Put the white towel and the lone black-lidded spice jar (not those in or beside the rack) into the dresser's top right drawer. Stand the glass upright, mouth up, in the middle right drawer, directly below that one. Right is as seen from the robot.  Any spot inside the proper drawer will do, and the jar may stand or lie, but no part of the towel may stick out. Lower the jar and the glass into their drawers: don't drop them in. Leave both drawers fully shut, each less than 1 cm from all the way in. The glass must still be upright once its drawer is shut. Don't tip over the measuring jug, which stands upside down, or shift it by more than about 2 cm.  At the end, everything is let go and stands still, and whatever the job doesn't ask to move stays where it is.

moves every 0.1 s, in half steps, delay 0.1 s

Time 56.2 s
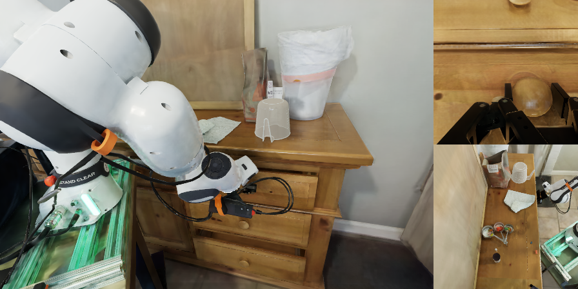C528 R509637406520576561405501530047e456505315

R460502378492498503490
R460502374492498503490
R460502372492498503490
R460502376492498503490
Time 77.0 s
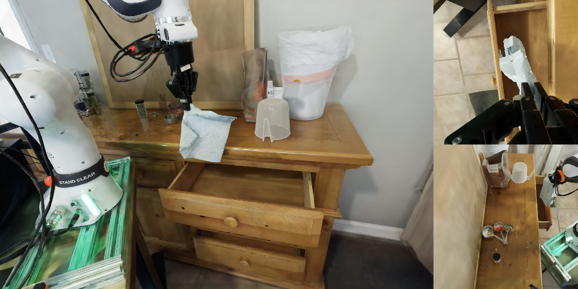C528 R474548397500600503538498592009e367446359

R514578502494484499491
R517582504494486499491
R517592506494486499491
R514578502494488499491
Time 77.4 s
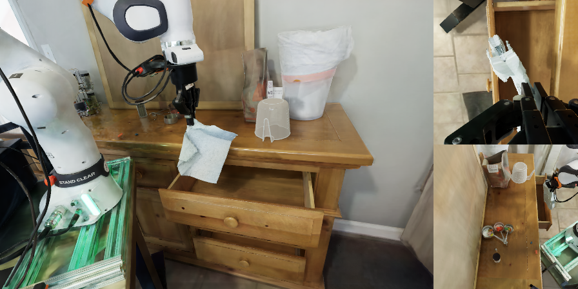C528 R475562399500600502531498595009e376442361

R515582504494490499491
R515586506496492499491
R515596508496492499491
R513582506496492501491
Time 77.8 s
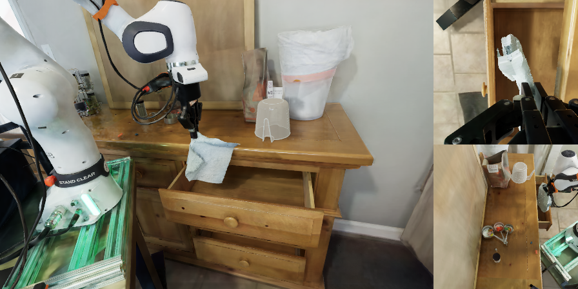C528 R476573400500600502529498596009e386439365

R512586502496490501491
R514590500496488501491
R512598498496486501491
R510582499496488501491
